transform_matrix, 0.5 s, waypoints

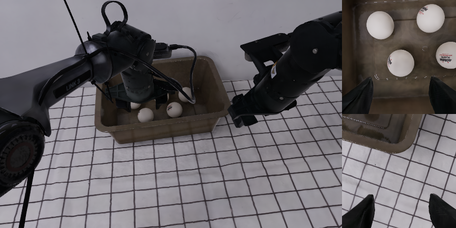R 379 -128 154, 34 15 -93, 41 -91 0, 55. L 485 87 87, 35 3 -94, 7 -100 0, 59. Camera 19 16 544, 69 1 -73, -2 -100 -4
right matrix: 0.847 0.407 0.343 0.379 0.376 -0.913 0.154 -0.128 0.376 -0.001 -0.927 0.154; gripper: 0.055
left matrix: 0.934 0.072 0.349 0.485 0.067 -0.997 0.025 0.087 0.350 0.000 -0.937 0.087; gripper: 0.059

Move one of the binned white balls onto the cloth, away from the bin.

right matrix: 0.847 0.407 0.341 0.379 0.377 -0.913 0.154 -0.129 0.374 -0.002 -0.927 0.154; gripper: 0.056
left matrix: 0.934 0.079 0.348 0.506 0.073 -0.997 0.031 0.084 0.350 -0.003 -0.937 0.028; gripper: 0.057
